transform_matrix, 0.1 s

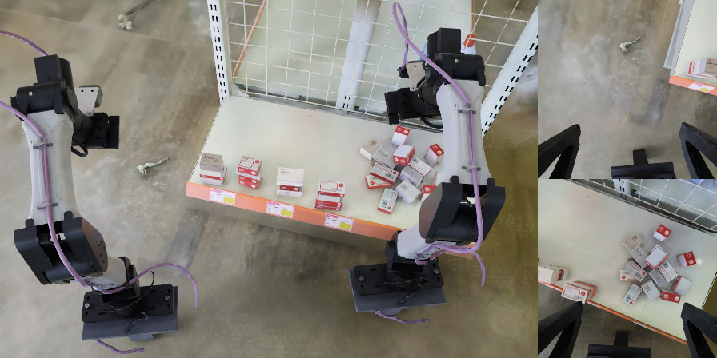R 271 -343 293, 42 3 -91, 3 -100 -1, 84. L 269 335 291, 42 -2 -91, -7 -100 -1, 85. Camera -377 32 1050, 56 -6 -83, -10 -99 0
right matrix: 0.907 0.032 0.421 0.271 0.024 -0.999 0.026 -0.343 0.421 -0.013 -0.907 0.293; gripper: 0.084
left matrix: 0.907 -0.069 0.416 0.269 -0.065 -0.998 -0.022 0.335 0.416 -0.007 -0.909 0.291; gripper: 0.085

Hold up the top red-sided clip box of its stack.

right matrix: 0.854 0.358 0.376 0.270 0.340 -0.933 0.116 -0.289 0.393 0.029 -0.919 0.269; gripper: 0.083
left matrix: 0.844 -0.337 0.417 0.282 -0.325 -0.940 -0.103 0.280 0.427 -0.048 -0.903 0.269; gripper: 0.084
